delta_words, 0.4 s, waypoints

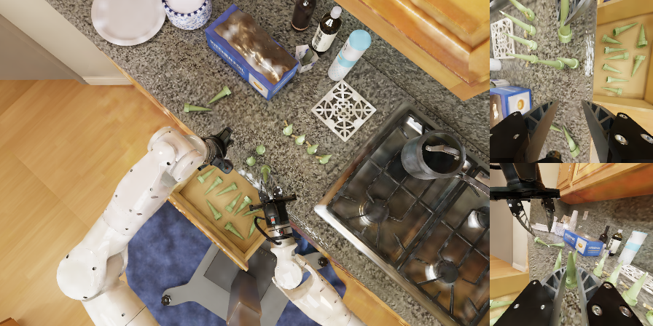R 71 865 83, -23 11 97, 94 -25 25, 15. L -57 833 170, 29 93 22, -63 36 -69, 40. Camera 952, 0 99 14, 100 0 0

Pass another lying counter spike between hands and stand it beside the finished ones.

R right 45 down 3 away 53 tipnear 16 cw 14 tipleft 7 close 15 L left 78 down 17 away 83 tipaway 5 ccw 24 tipleft 8 close 1
